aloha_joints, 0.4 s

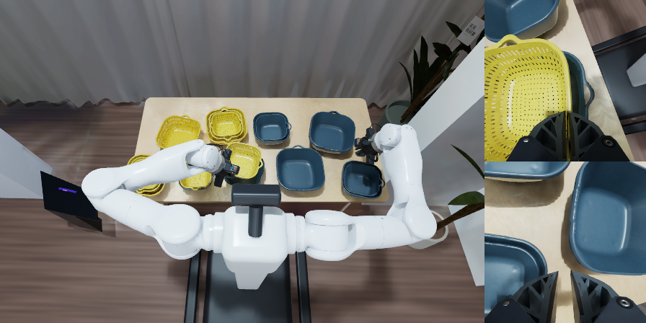R joints -65 -16 69 -81 -3 -2 76, 435 -468 149, 29 19 -94, 96 -9 28, 12. L joints 15 -24 -1 -131 -18 38 -49, 313 75 160, 15 -41 -90, -92 27 -28, 2. Camera -193 31 1240, 46 0 -89, 1 -100 0
[0.256, -0.427, -0.025, -2.285, -0.306, 0.668, -0.860, 0.03, -1.134, -0.273, 1.197, -1.411, -0.051, -0.035, 1.321, 0.15]

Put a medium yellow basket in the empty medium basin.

[0.264, -0.457, -0.026, -2.307, -0.311, 0.714, -0.836, 0.00, -1.134, -0.273, 1.197, -1.411, -0.051, -0.035, 1.321, 0.15]
